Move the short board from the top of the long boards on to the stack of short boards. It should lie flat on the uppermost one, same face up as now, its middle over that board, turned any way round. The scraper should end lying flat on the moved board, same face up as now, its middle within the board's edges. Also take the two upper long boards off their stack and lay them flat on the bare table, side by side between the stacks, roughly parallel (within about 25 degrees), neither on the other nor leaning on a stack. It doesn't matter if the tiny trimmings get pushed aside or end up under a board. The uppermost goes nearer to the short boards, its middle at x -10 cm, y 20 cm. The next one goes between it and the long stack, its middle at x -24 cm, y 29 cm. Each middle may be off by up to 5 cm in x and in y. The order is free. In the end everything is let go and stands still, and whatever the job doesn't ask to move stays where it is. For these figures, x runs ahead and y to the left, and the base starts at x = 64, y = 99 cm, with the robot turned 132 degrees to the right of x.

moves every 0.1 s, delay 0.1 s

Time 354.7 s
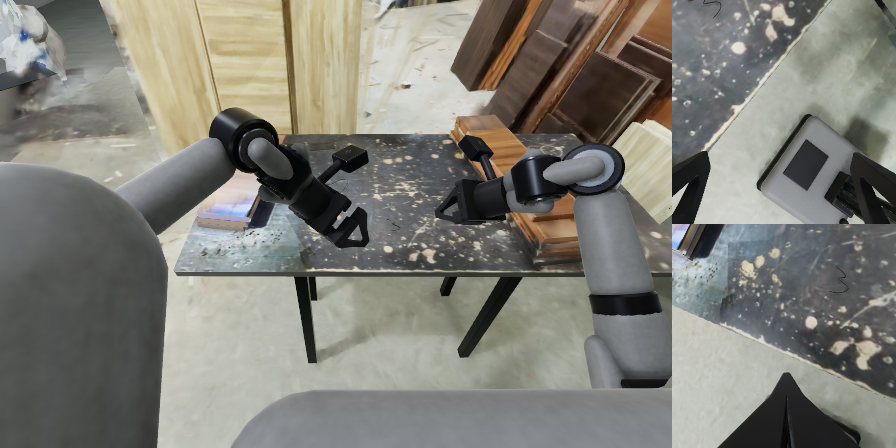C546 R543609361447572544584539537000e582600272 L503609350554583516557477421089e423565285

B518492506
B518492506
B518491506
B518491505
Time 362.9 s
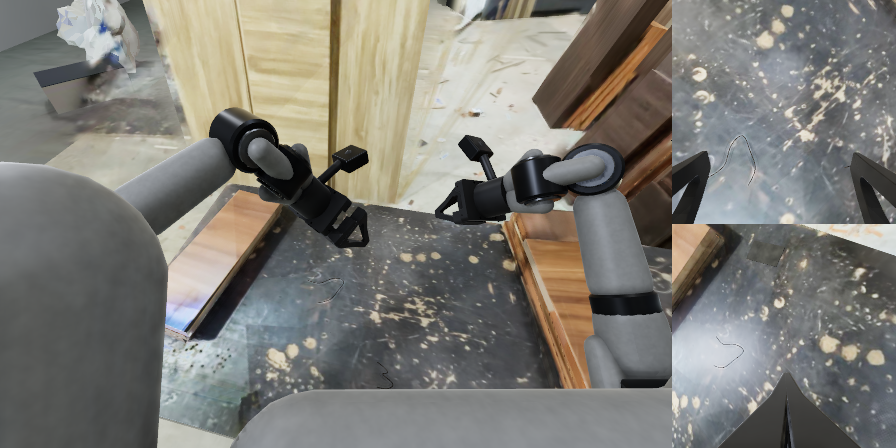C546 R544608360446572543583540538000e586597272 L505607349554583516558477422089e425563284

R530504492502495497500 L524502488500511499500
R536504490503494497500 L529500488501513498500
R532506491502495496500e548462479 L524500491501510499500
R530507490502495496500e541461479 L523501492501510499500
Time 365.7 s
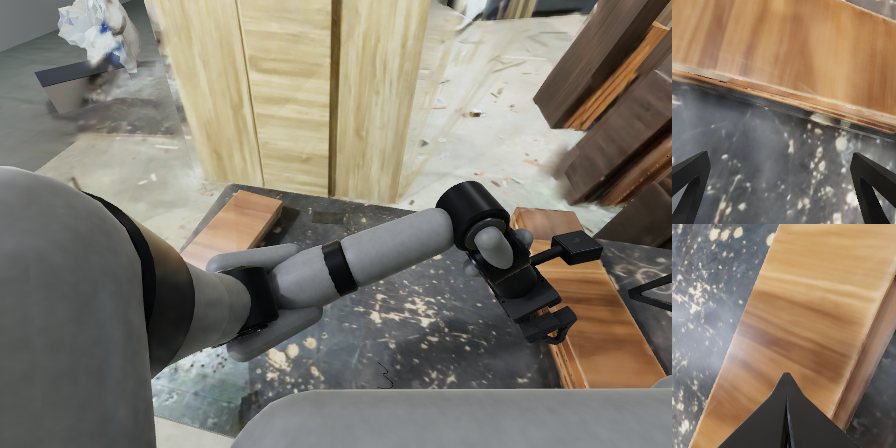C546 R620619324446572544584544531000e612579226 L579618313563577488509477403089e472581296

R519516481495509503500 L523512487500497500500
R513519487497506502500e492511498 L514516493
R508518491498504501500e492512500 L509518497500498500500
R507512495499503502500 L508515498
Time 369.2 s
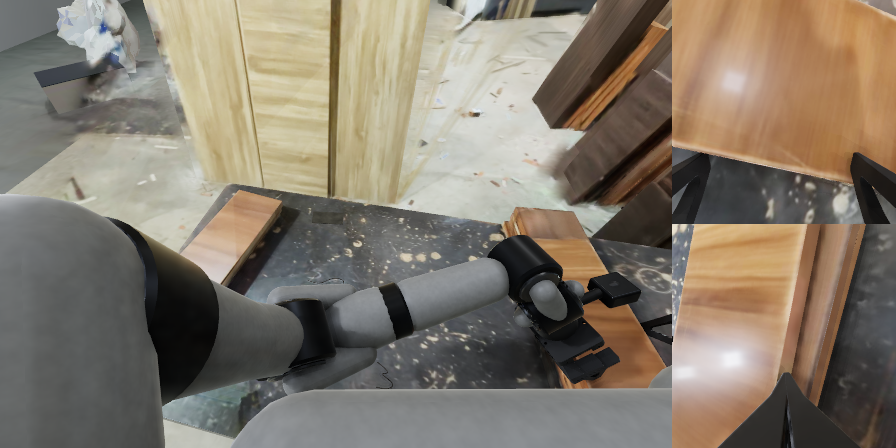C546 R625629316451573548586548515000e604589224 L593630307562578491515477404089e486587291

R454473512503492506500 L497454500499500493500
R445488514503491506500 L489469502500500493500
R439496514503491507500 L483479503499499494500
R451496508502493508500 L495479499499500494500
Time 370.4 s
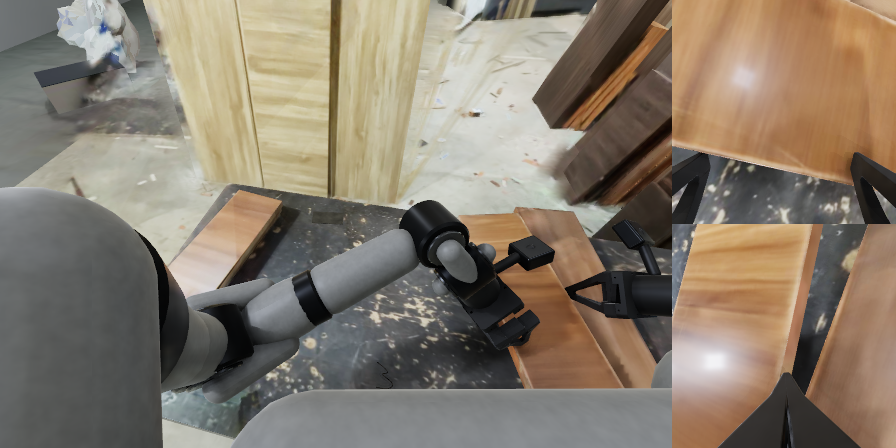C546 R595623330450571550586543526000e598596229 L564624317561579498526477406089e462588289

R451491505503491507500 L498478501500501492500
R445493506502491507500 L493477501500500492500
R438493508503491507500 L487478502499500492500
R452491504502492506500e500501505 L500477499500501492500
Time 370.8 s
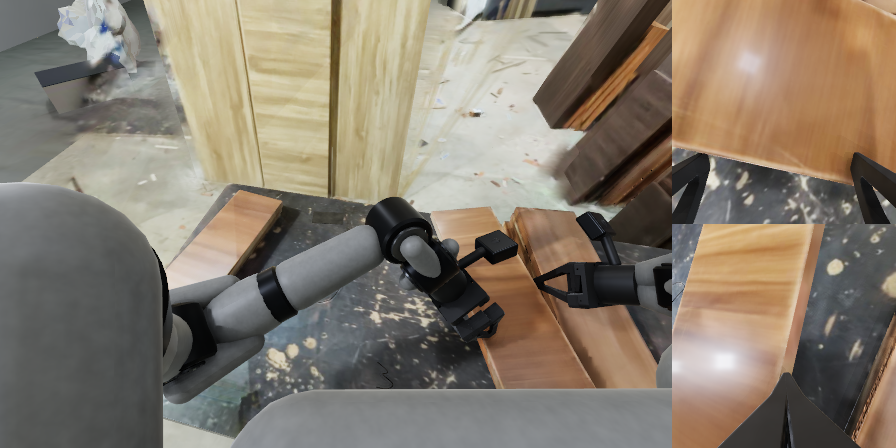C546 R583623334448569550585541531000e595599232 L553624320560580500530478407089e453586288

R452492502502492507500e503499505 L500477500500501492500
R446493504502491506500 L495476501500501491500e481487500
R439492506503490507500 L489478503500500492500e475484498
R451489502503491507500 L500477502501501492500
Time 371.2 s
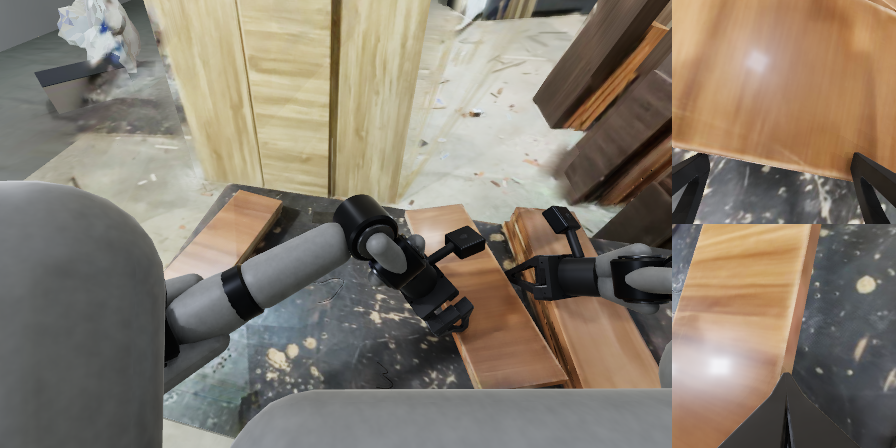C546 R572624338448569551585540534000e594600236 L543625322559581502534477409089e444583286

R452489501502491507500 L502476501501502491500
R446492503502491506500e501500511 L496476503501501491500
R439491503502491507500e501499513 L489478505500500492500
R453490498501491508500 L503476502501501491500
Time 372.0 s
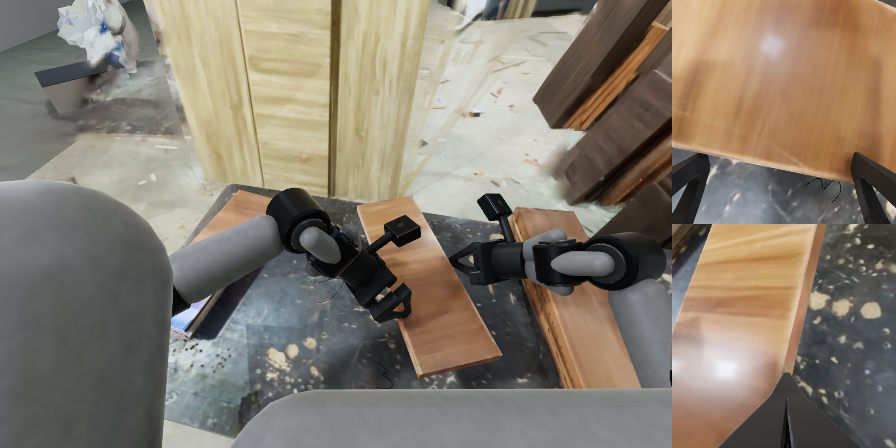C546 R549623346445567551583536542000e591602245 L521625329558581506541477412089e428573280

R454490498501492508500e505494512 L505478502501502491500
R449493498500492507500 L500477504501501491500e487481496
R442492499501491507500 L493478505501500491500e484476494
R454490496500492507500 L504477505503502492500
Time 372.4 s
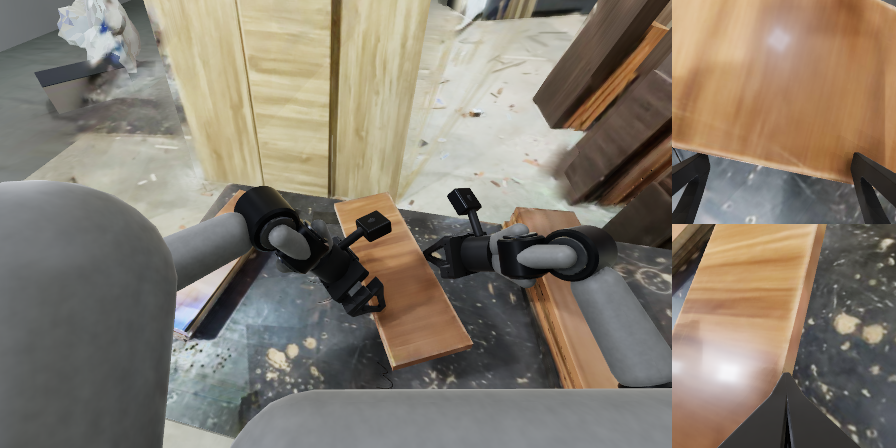C546 R538623350444565551582534546000e591602251 L511626331557582508545477414089e422567277

R454490496500492508500 L505478503502502492500
R448491498500492507500e489501516 L500478506502501491500
R441491498501492507500e485501519 L493478508502501491500
R455490494500493507500 L506478504502502491500
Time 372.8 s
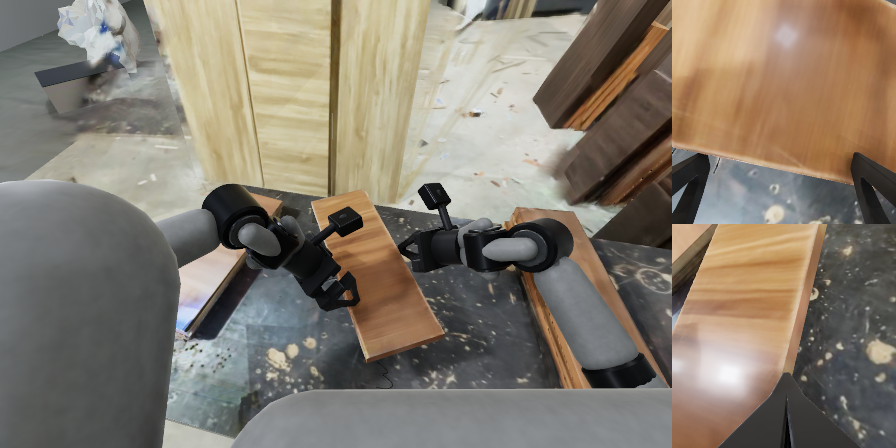C546 R527623354443564551581532549000e587602257 L500626334556582510548477415089e417560273

R455491494499492507500 L506479504502502492500
R448493496500492506500 L501480506502501491500e494481497
R440491497500492507500 L494481509502501492500e493477495
R453489493499492508500 L504479508503502493500
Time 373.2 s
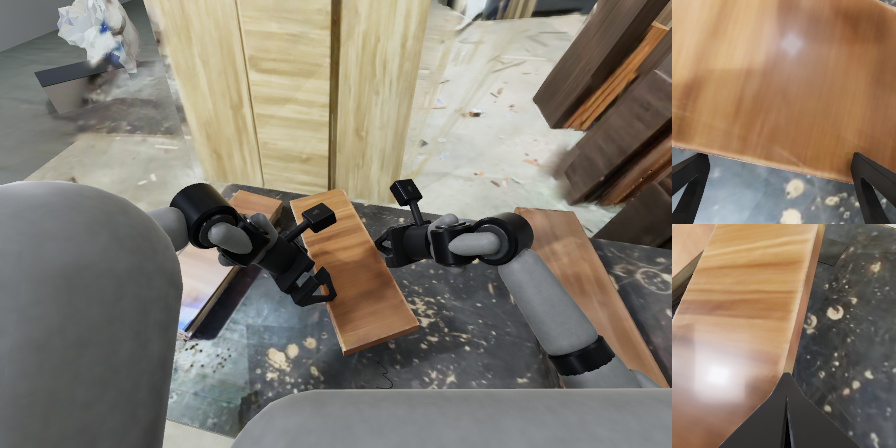C546 R516624357442564551580530552000e582602263 L490626336556582512551477417089e414554270

R453488494500492508500 L506479508503502492500
R447489496501492507500e472505511 L500479510503501491500
R439489495500491507500e466505512 L493481512503500492500
R451489490498492508500 L504482508503501493500
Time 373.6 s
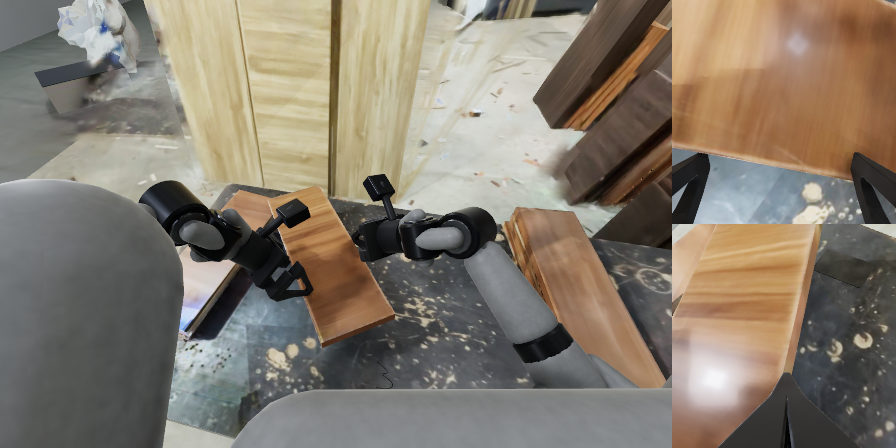C546 R505624361441563551579529555000e575603268 L480626338556582514554477419089e411548267

R452490489498491507500 L504483508503501493500
R447491492499491506500 L500482510503501492500
R440492493499491506500 L493482513503501493500
R453489491499492507500e475501505 L506480512504502493500
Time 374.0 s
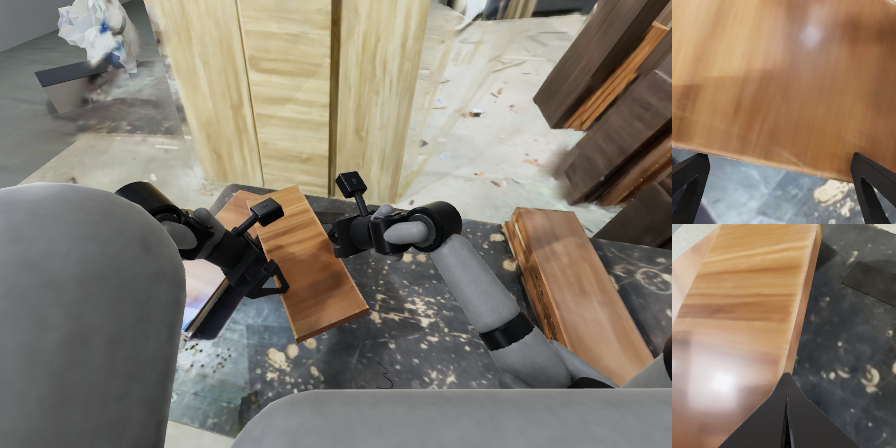C546 R493624363440563549576528558000e567603273 L469626340554583515558477422089e410543265

R454489491500492506500e474501504 L506480512504502492500
R447491491499492506500 L500482512504501492500
R438491490498491507500 L491484514503500493500
R452488489499492507500 L505482514504501493500
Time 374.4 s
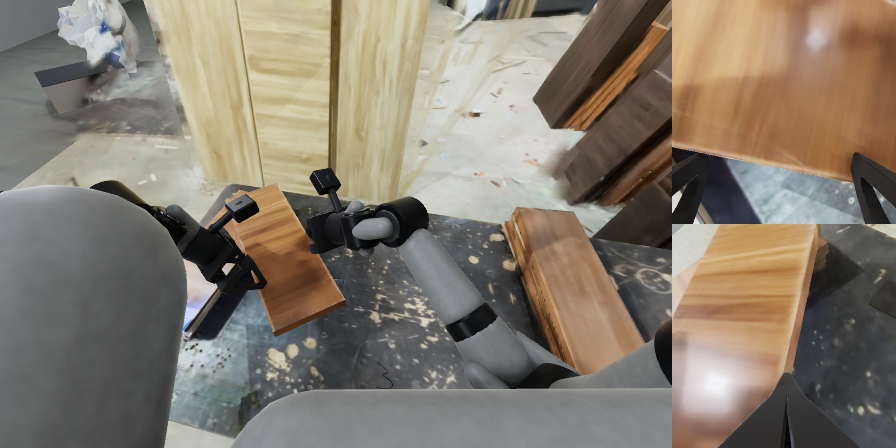C546 R482625366439562549575527560000e558602277 L458627342553583517561477424089e409540263

R453486491500492506500 L506481515505502493500
R448489493500492506500 L501482515505502493500
R440488493500491506500 L493483516504501493500
R453486490499492506500 L505482515505502493500
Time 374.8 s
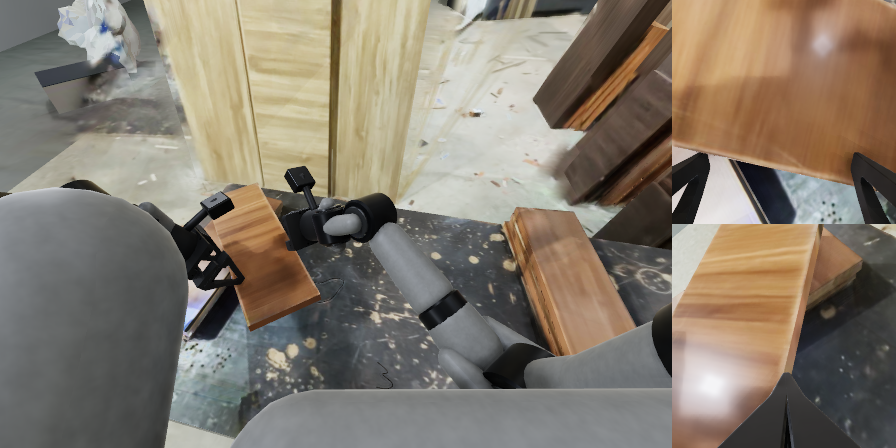C546 R470626368438562548574526562000e551599281 L448627344552583519564477426089e409538262

R453485491499492506500e475492506 L505483515505502494500
R448487494500492506500e470489508 L498484517504501494500
R440486494499492507500 L491485518504501494500
R455485491499493506500 L504484516505502494500
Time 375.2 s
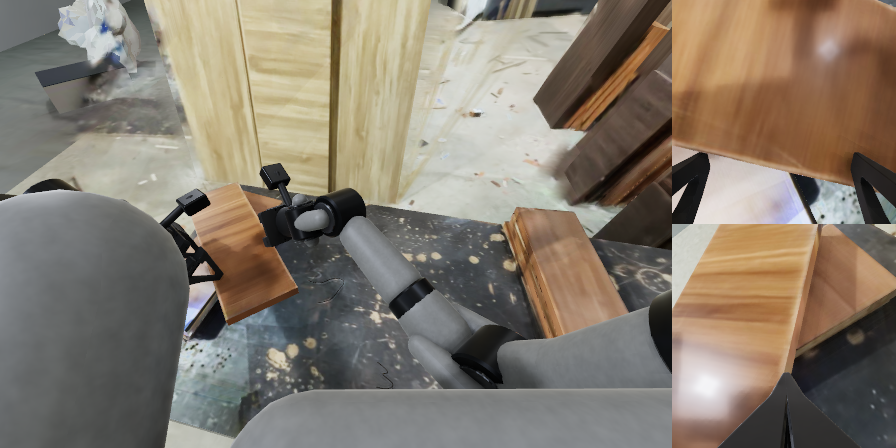C546 R459626371437562547572525565000e543595285 L437627346551583521567477429089e408538261

R457489492500493506500 L505490516505502494500
R453499496500494506500 L500497517505502494500
R459498493499494505500 L505497515504502494500
R472497491499495505500 L518498514505503494500
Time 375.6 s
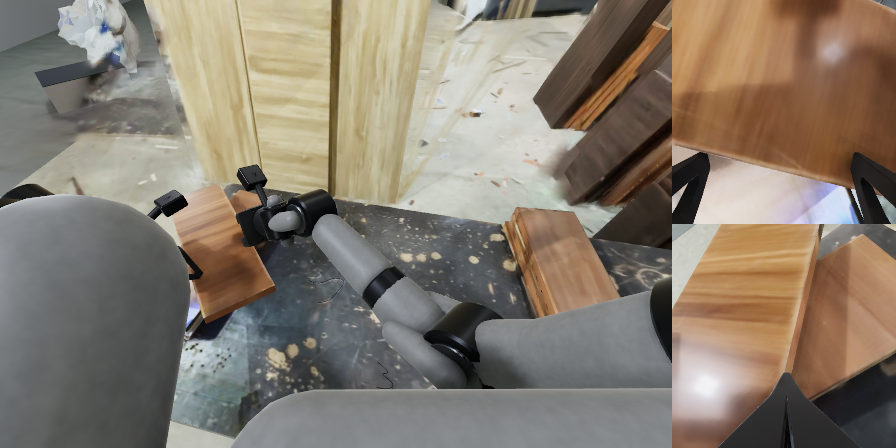C546 R448629373436561546570524567000e535590289 L427630348550584522569477432089e408540262

R479500494500496506500 L524501515505504494500
R481501493499496506500 L525501514505504494500
R483499491499496505500 L526499511504504494500
R486496493499497504500 L523495511504504494500
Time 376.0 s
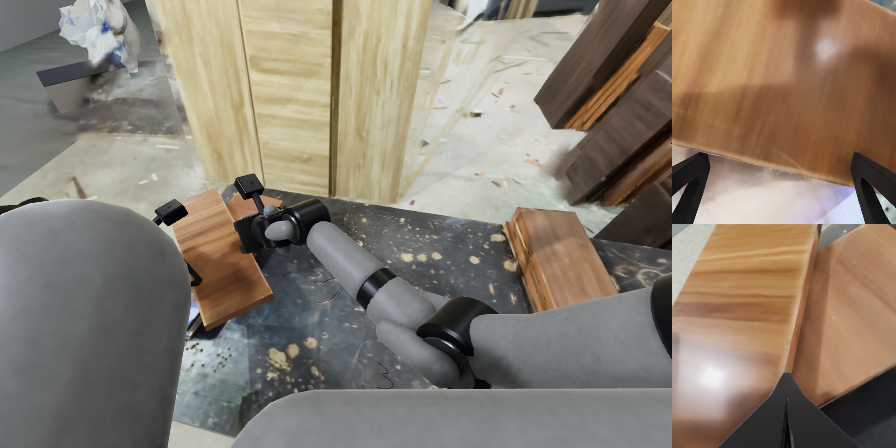C546 R447634374436561546570523567000e534589290 L426635348549584523569477432089e409544263

R488497493498497504500 L519496510503503495500
R492499495498498503500 L516498506502502496500
R495500497499499502500 L513501503501501497500
R498501497 L511501503
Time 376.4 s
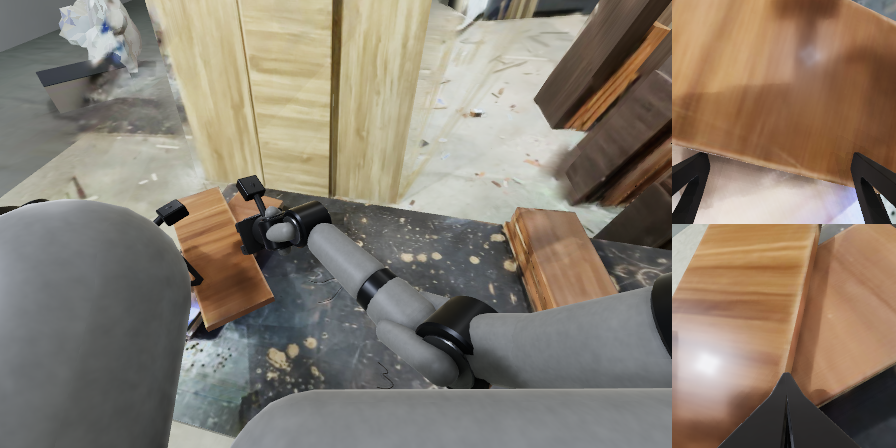C546 R447635374436561546571524567000e534589290 L426636349550584523569478431089e409545263

R501501498 L508498502
R503500499498499501500 L505497500501501498500
R504498500 L503496499
R505498501 L501495499
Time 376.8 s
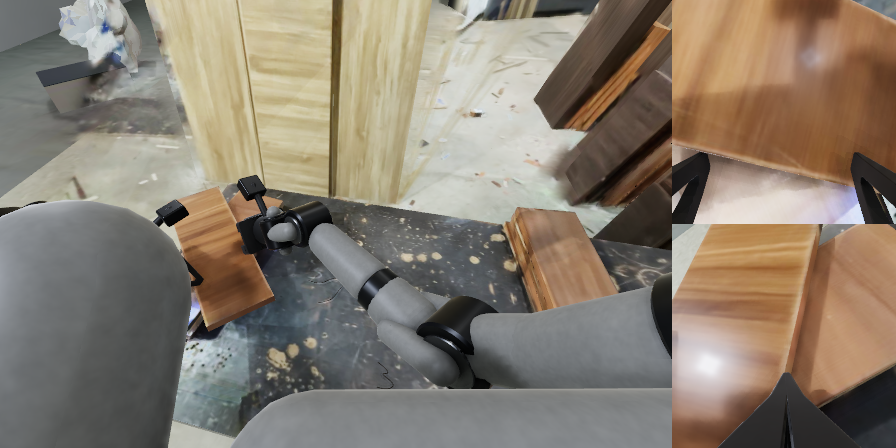C546 R447635374435560546570524567000e534589290 L426636349550583524569478430089e409545263

R507499502499500500500 L499495498
R507500501 L497496498499499499500
R505501500 L499497499
R503501499 L502497501
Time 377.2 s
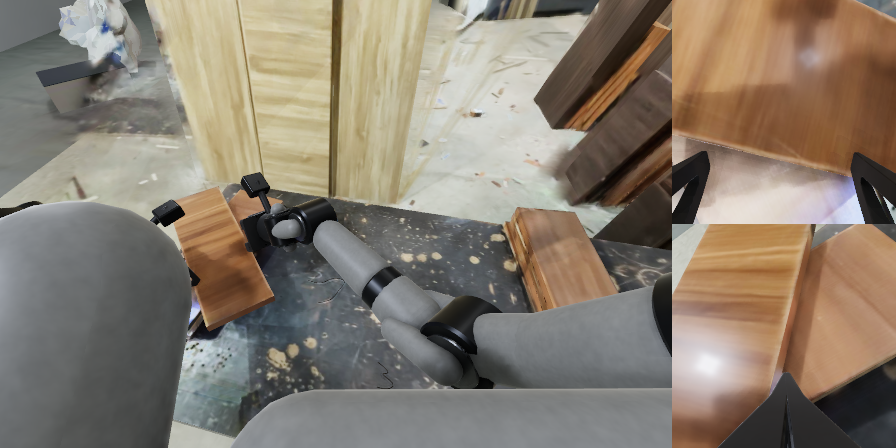C546 R449634375435560546570524567000e535589290 L425635348551583524568478430089e409544262

R501501498 L502497501
L502497501
L501497501
L501497501
L501497501
L502497501
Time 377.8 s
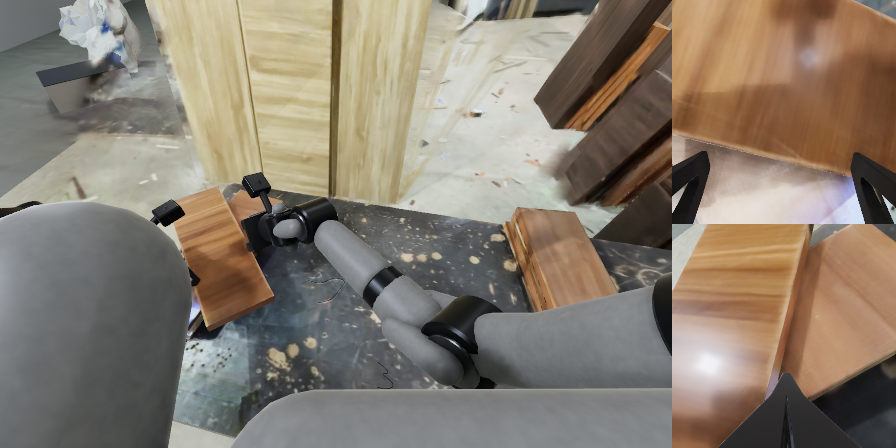C546 R450635375435560546570524567000e535589290 L425635348551583524568478430089e409544262

L501497501
L501498501
L501498501
hold
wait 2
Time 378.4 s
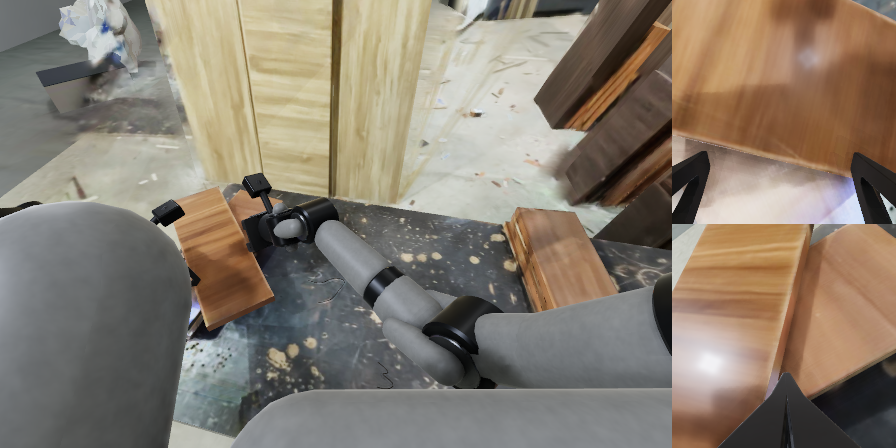C546 R450635375435561545570525567000e535589290 L425635348551583524568477431089e409544262

hold
hold
R500490500 L500490500
R500480500 L500480500
R509469498500501500500 L509471512503501501500
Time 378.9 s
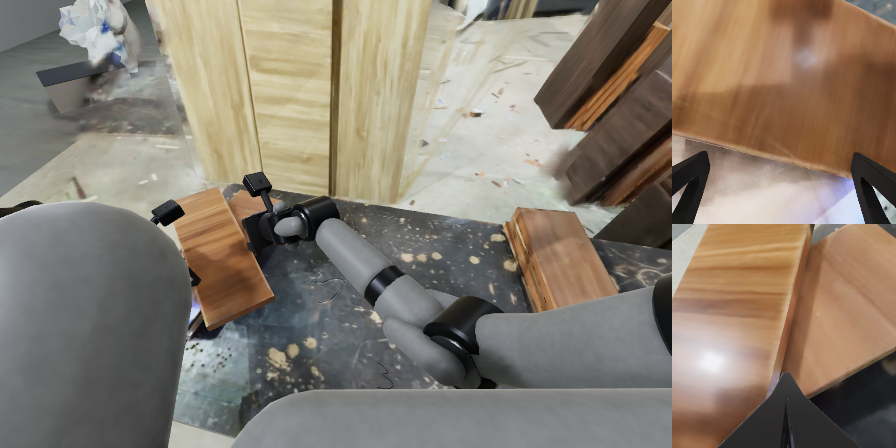C546 R450633375434561544570526567000e536590290 L426633348552582523568476431089e409543262

R519465495 L517468523505501501500
R529480493500502499500 L525480529505501500500
R533499489 L526491532506501500500
R537511487497502498500 L526499530505502501500
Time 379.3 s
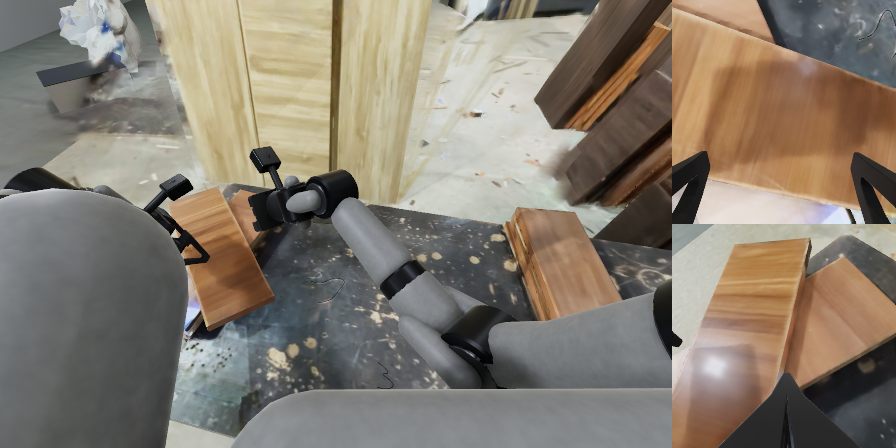C546 R458619373434559546570526567000e541593288 L433624356553581526567479429089e409542264

R527509491498502498500 L516501521504501501500
R526503494 L516498523505500501500
R529501491499501500500 L518497528505499502500
R535502490 L524497532506500501500
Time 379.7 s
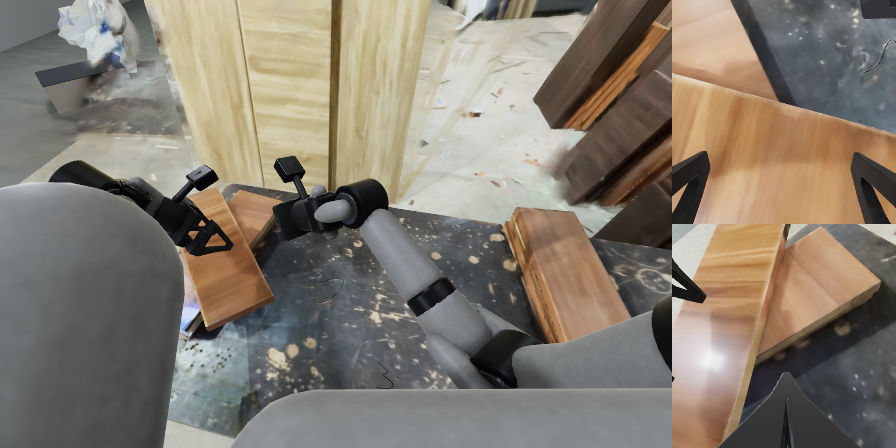C546 R469621369435561545571527565000e549598283 L441625364553580529567482428089e412549269

R525506491498501499500 L519497523505500500500
R523505490498501500500e511508486 L517498522504498501500
R529501490498501500500e514509485 L518498526505496502500
R535501490 L526497530506496501500
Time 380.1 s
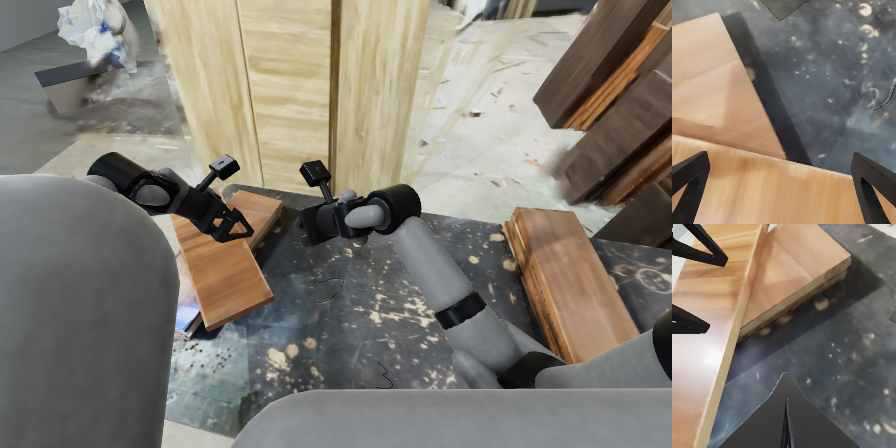C546 R480621366435562545571529564000e557601278 L450625373552579534568486428089e416555275

R525505492499501499500 L520497521504497501500
R523504490498501500500 L519497520504494501500
R529502489 L521498523505490502500
R536501489498502500500 L529498524506489500500
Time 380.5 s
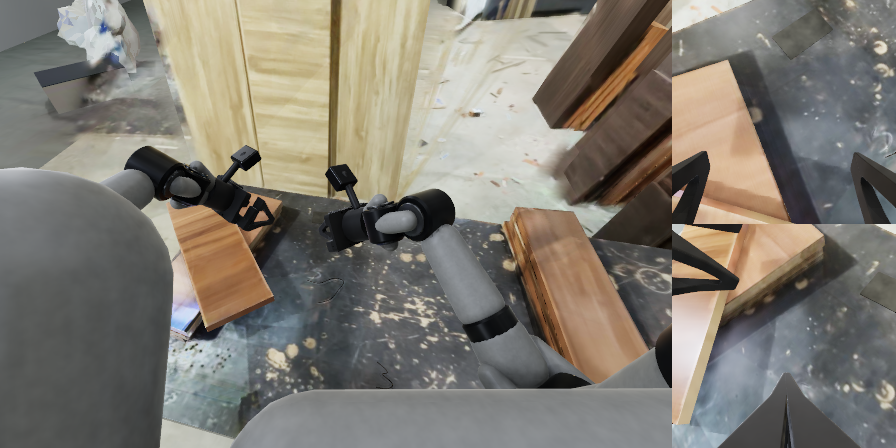C546 R492621363436562545573530562000e563604273 L458625382548577542574491433089e421560280

R523504491 L522498515504494499500
R521504490 L517499511503493500500
R527501489499500500500 L517501511503489501500e515521505
R537502489498501499500 L524500512503488499500e520526506
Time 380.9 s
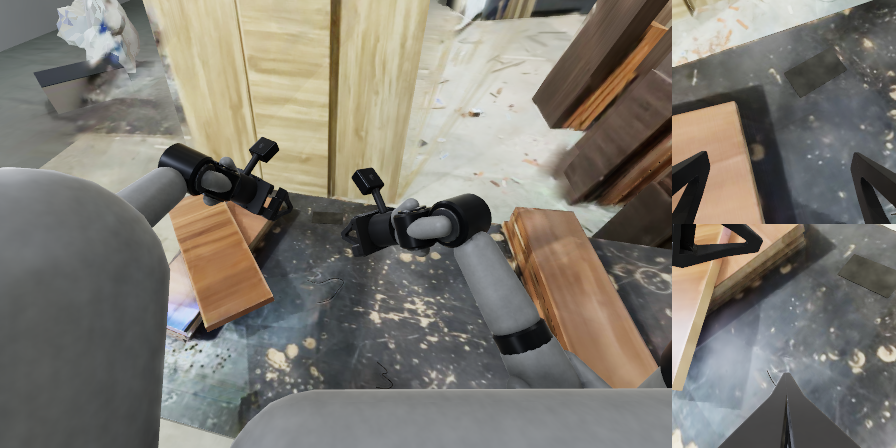C546 R503621359436563545573531561000e570605269 L466624389540575552582496443089e426566284

R522504491e521496491 L521500507502493498500
R521503490498501500500e522495491 L518500507502492499500
R529501491 L516499511503488501500
R538499493500503499500 L524499511504488500500
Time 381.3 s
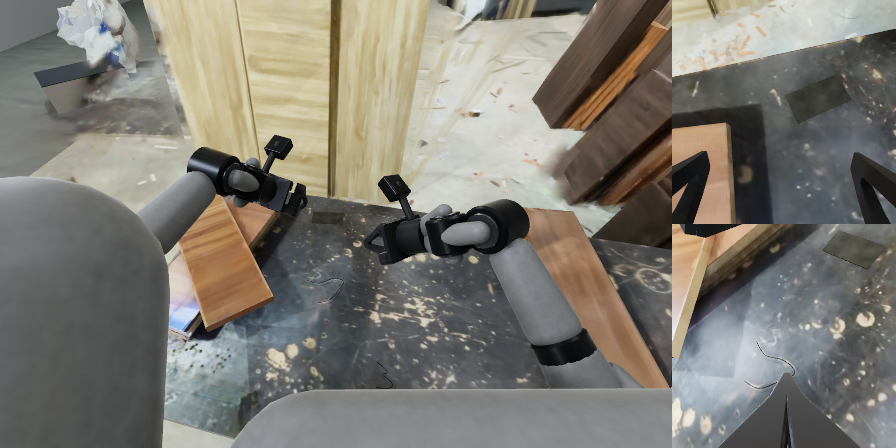C546 R514621355436564543574533559000e579604264 L472624393533573560589498455089e432574285

R521502492 L518500506502493499500
R520503490 L515505506502492499500
R528502488498500500500e525490486 L514507510503488500500
R537502489e529487484 L521512510503487499500
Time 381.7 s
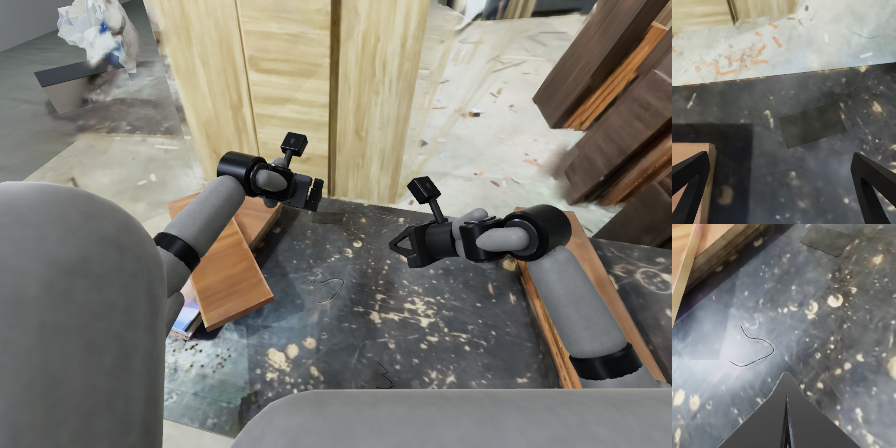C546 R526621352437564543574534558000e586602259 L479625396524571566594499467089e441581288

R523502493 L516507507502492499500e531522500
R521502492499501500500 L513512507503493500500e533522498
R525500490 L515519509503491500500
R535501490499502500500e525484482 L519527508502489500500
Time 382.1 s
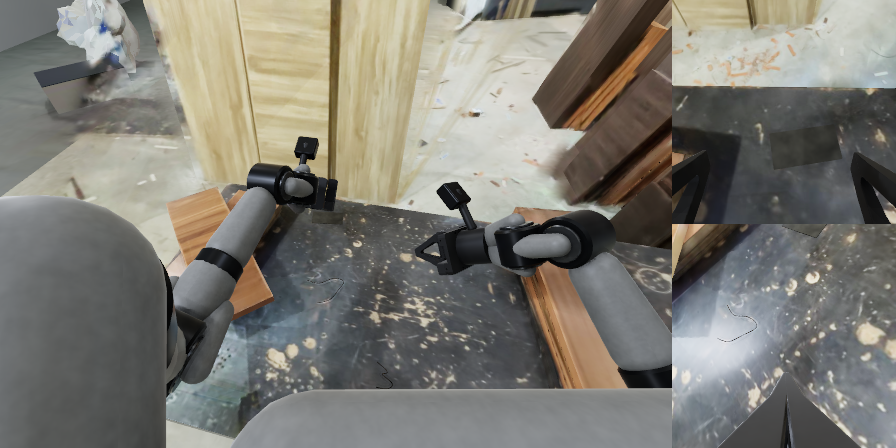C546 R538621349438565543575534556000e594599254 L485629400515568572598499480089e453589288

R520502491e520486488 L514517505502493500500e532513498
R523503492498501499500 L510508504502495500500e527512496
R529501492 L508508504502495499500
R535501490499501499500 L508512504501495500500
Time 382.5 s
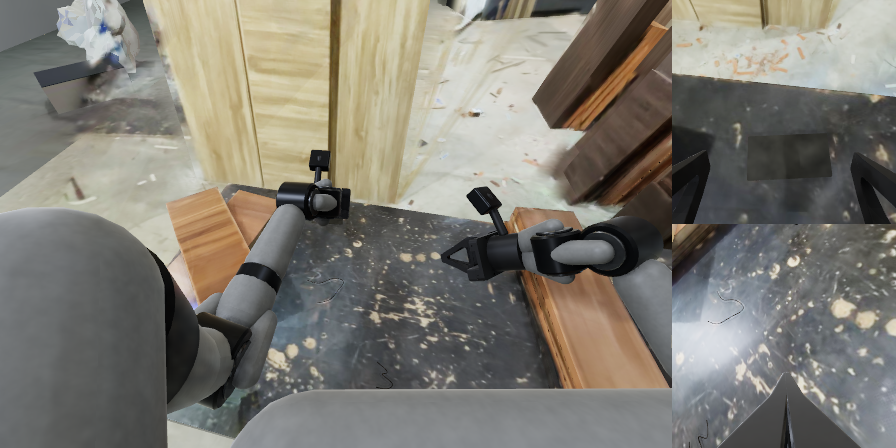C546 R549621345438566543576536554000e601594248 L491637402509567574599499488089e464593288

R519503490 L503509503501496501500
R517503492499501501500 L499502502e517507495
R518500493 L497497502e517508494
R521501494e512486489 L503500499
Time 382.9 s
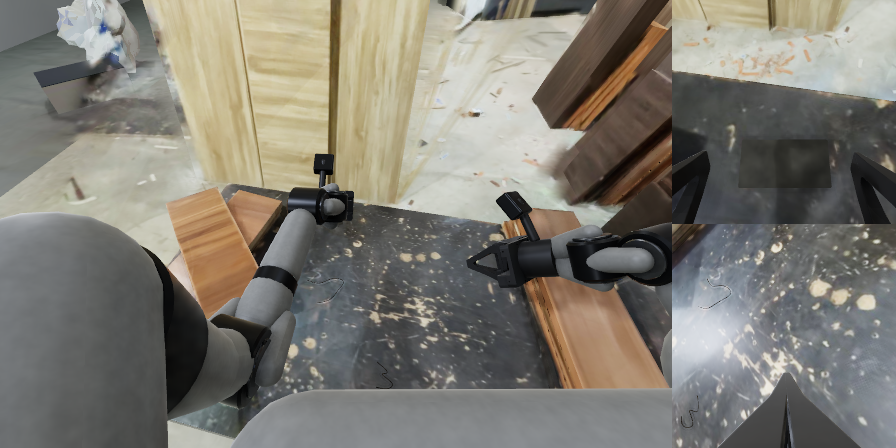C546 R559621342439567543577536553000e606591242 L491639403505566575600501493089e470594288

R515502494499500501500e511486492 L504500499
R516504495498501499500
R509502498 Le513505495
R506502498 Le516506494
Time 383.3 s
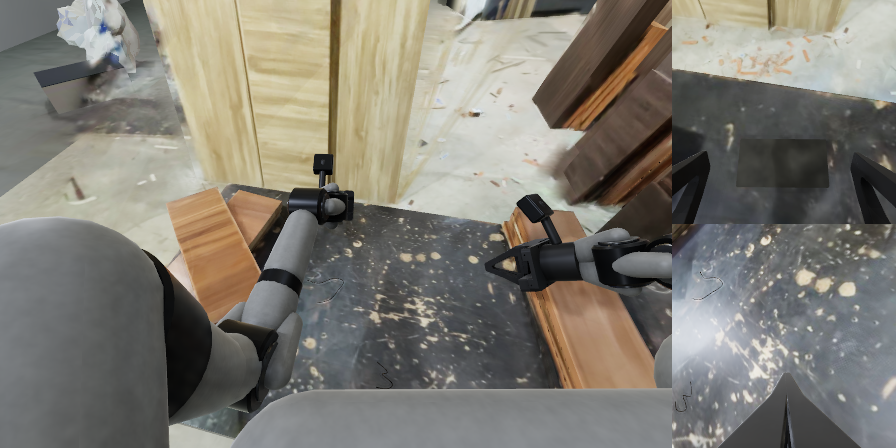C546 R565621340439567543577536553000e609587239 L492639403505566575600500493089e472596287

R507501498
R509502498
R508501498
R509501499499501501500e506491496 L498499500e511502497
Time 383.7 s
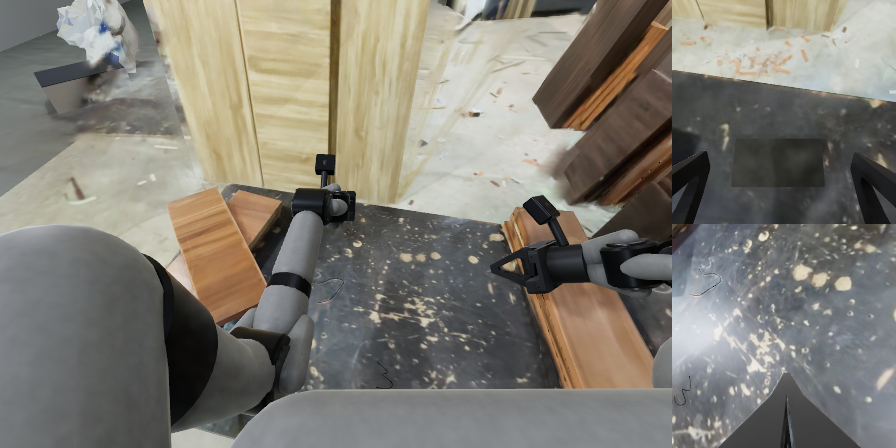C546 R568621339439567542577536552000e610586238 L493639403506566575600500492089e476597286

R509501499e507490497 Le513503496
R507502500 L502500499
R503502500
R501501501
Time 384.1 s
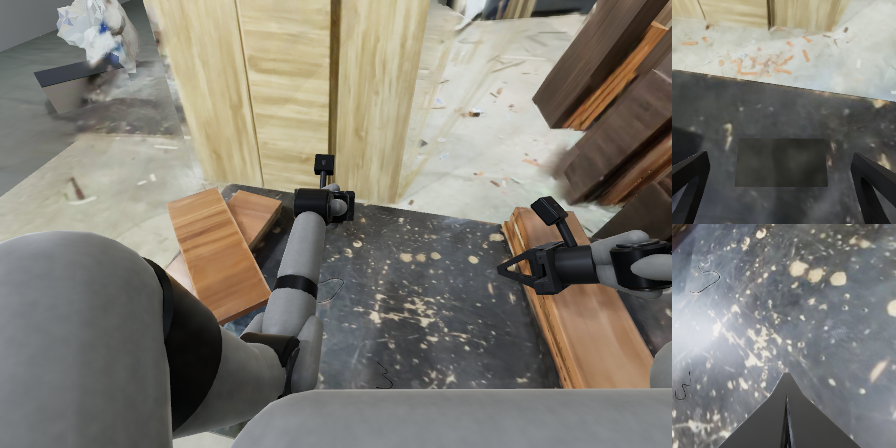C546 R570621338439567542577538552000e611584237 L493639403505566575600500493089e479598285

R501501501
R502500502
R502501502
R502501502
R502500502
R502501501
R501501501
R501501501
R501500502
R501500502
R501500502
L500513502
L500526503
R502500501 L500530502
R502500501 L499523502
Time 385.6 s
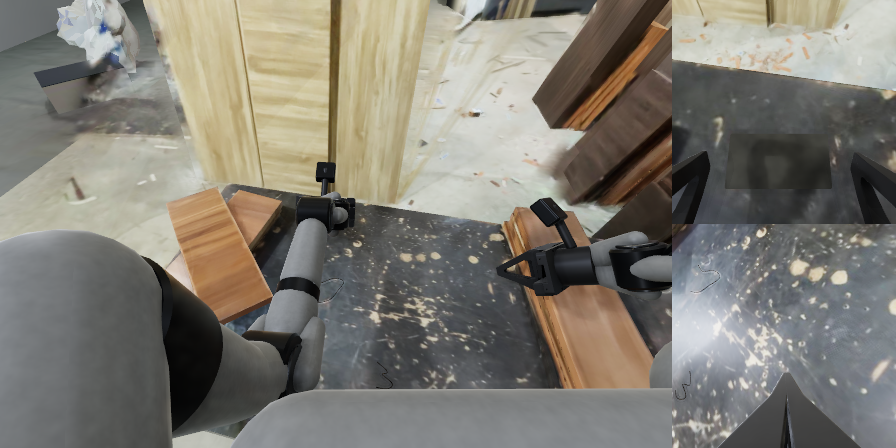C546 R570621338439567541577538552000e611584237 L493647403505567574600500493089e480597286

L501512504
L500500500500500500500 B500500500
L500500500
L500498499
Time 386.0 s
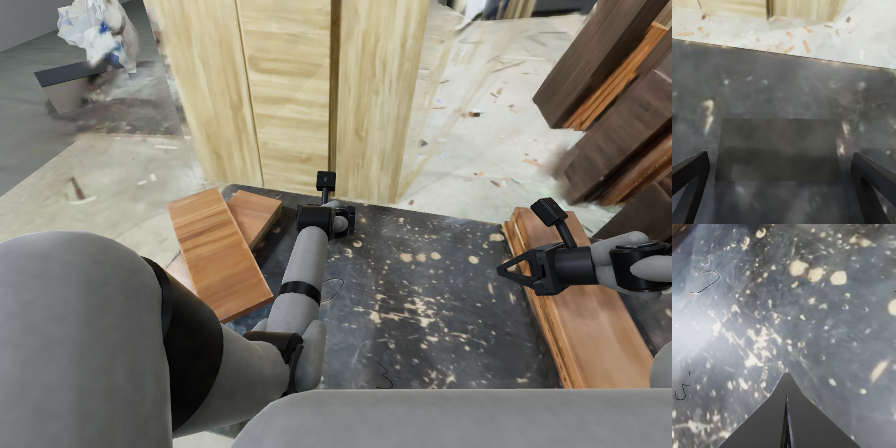C546 R570621338439567542577538552000e611584237 L493651402505567574600500493089e480597286

L499496500
L499502499
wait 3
L499501504
L499502508
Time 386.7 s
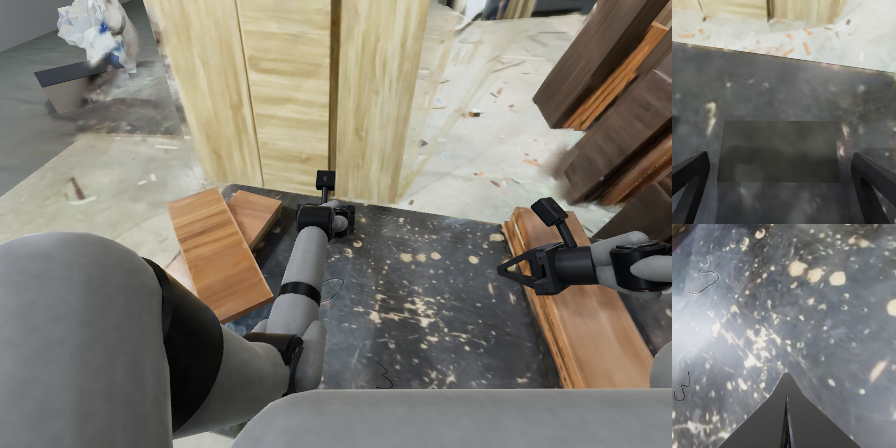C546 R570621338439567542577538552000e611584237 L493651402505567574600500493089e480597286

L500501507
L499504503
L500504502
L500506500e507500499
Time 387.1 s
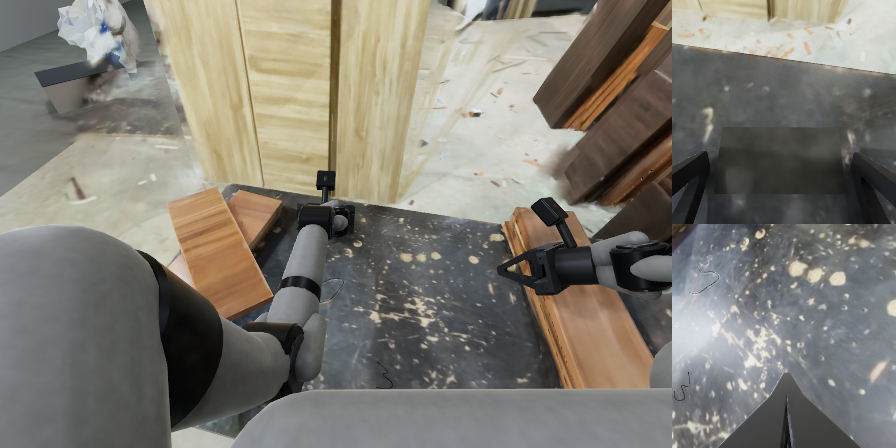C546 R570621338439567542577538552000e611584237 L493651404505567574600500493089e480595288

L500505499500500500460e507501497
L501505498500500500460
L500504497500500500460
L499505497500500500460
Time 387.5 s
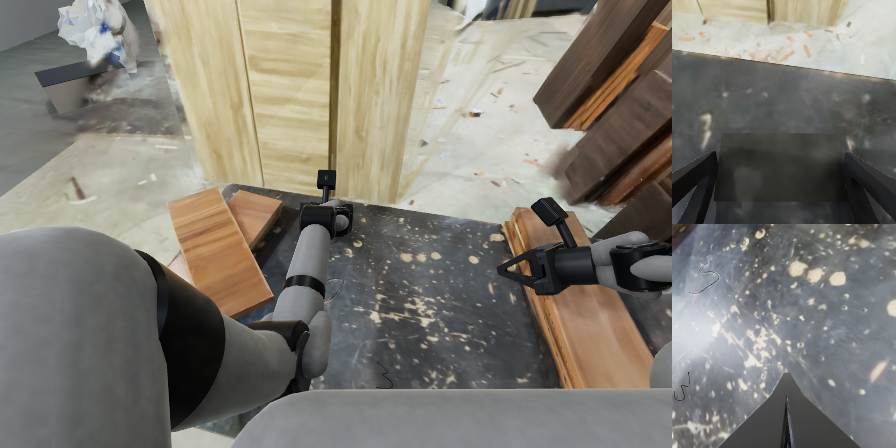C546 R570621338439567542577538552000e611584237 L493651405505566575600500493079e482595288

L500504497499500500460
L500499497
L500492497
L499482498
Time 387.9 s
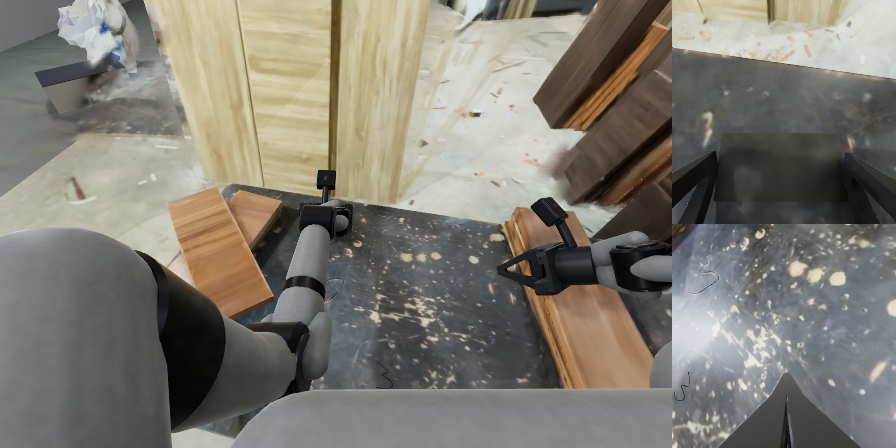C546 R570621338439567542577538552000e611584237 L493651404505567574600500493079e482596288

L500473501
L501471501
L500472501
L500485500e505501497
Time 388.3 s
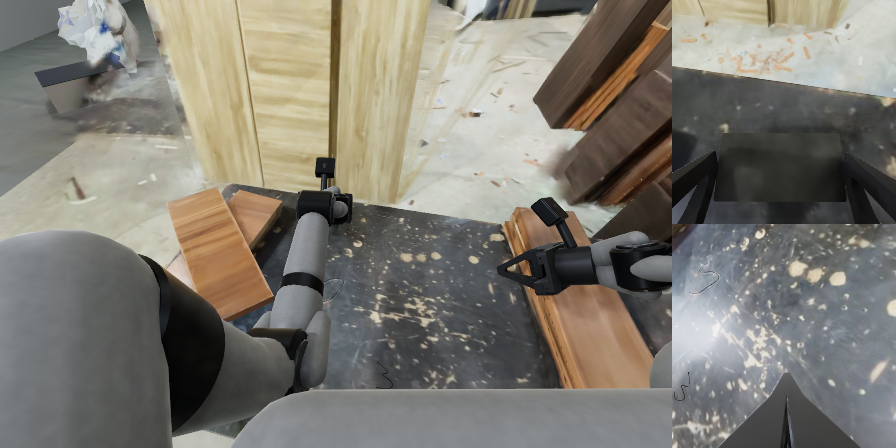C546 R570621338439567542577538552000e611584237 L493641404505567574600500493079e482597286

L500495500e506501498
L503501498
hold
hold
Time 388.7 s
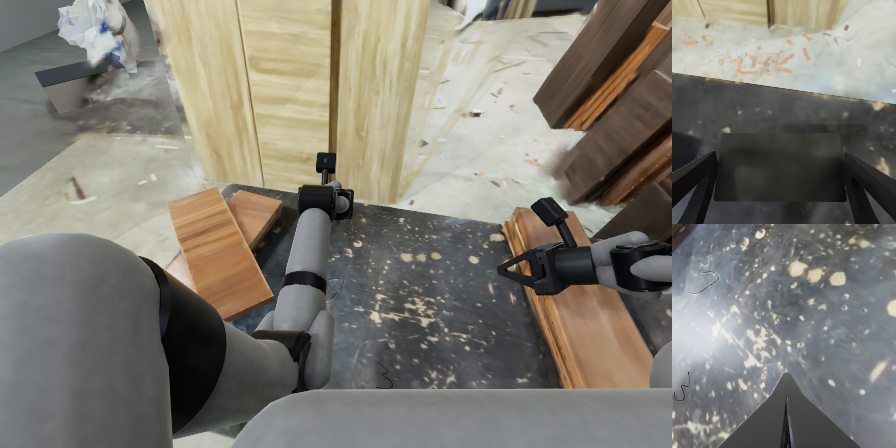C546 R570621338439567542577538552000e611584237 L493639404505567574600500492079e483597286

L499498501
L499498501
hold
hold
L500498500
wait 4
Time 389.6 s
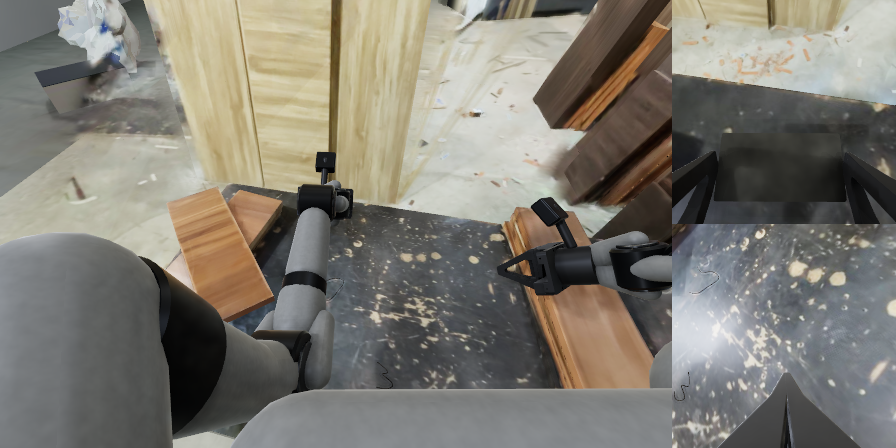C546 R570621338439567542577538552000e611584237 L493639404505567574600500493079e483597286

L500486500
L499472500
L488469495501501500490
L481472490
L478482488501502500490
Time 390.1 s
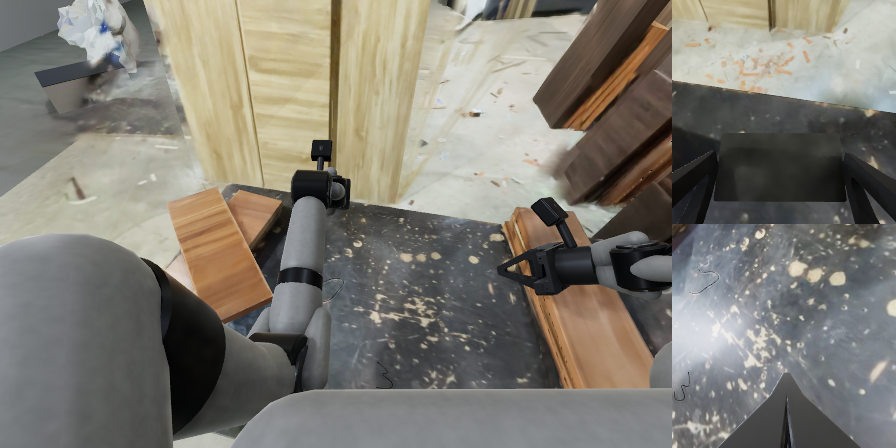C546 R570621338439567542577538552000e611584237 L490629402506566575600500492079e481598285

L476497484
L471502481499502500490
Re505493499 L468503481499502500490
Re506492499 L468503481499503500490
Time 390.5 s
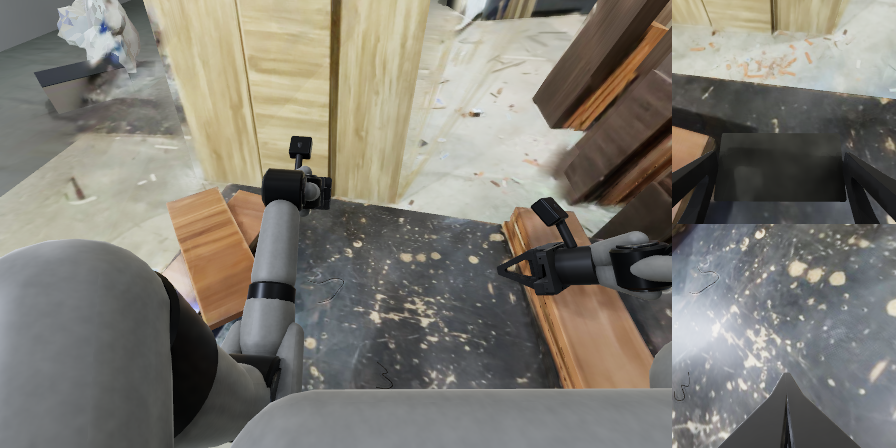C546 R570621339439567542577538552000e611584237 L480625396508566575599500489079e473601279

L470502480
L469501481500502500490
L470502481499503500490
L470503480
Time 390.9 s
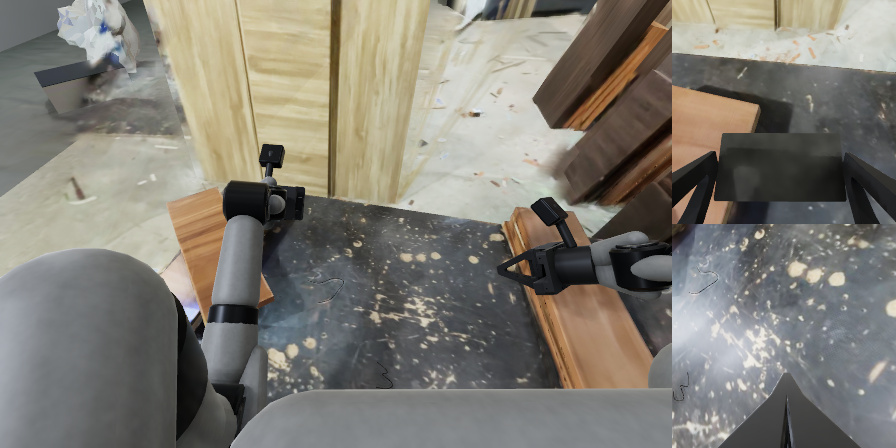C546 R570621339439567542577538552000e612582237 L467625389510566574599500486079e464604272

L470501481500502500490
L472501480500503500490
Re505492500 L470502480
Re505492500 L471501482500503500490
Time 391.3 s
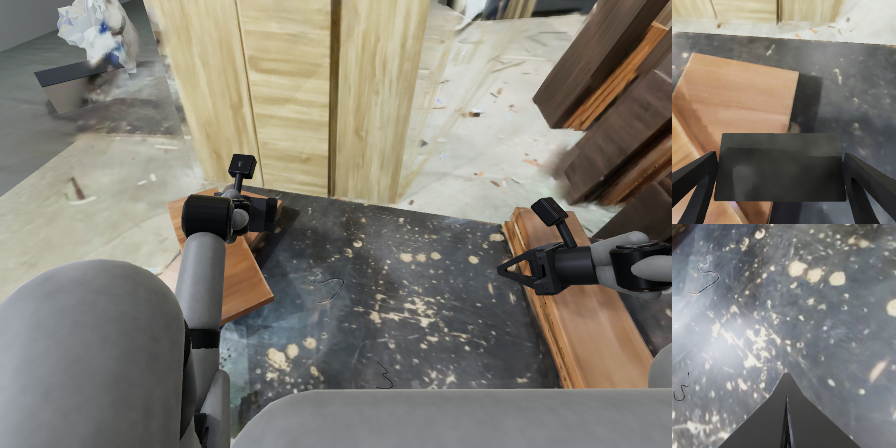C546 R570621339439567542577538552000e613582237 L454626381512567574599500484079e455605265

L472500482500503500490
L471499482500503500490
L472499483501503500490
L474506483501503500490
